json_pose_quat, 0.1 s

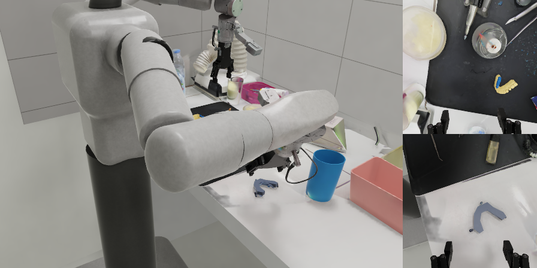R 276 -300 113, 17 55 -82, 95 -30 0, 70. L 467 190 171, -2 5 -100, -96 -27 1, 70. Camera -266 -888 638, 45 75 -48, 86 -51 0
{"right": {"position": [0.276, -0.300, 0.113], "rotation": [0.179, -0.769, -0.565, -0.240], "gripper": 0.070}, "left": {"position": [0.467, 0.190, 0.171], "rotation": [0.015, -0.797, 0.603, 0.025], "gripper": 0.070}}

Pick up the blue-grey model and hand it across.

{"right": {"position": [0.278, -0.294, 0.112], "rotation": [0.181, -0.766, -0.568, -0.242]}, "left": {"position": [0.467, 0.190, 0.172]}}
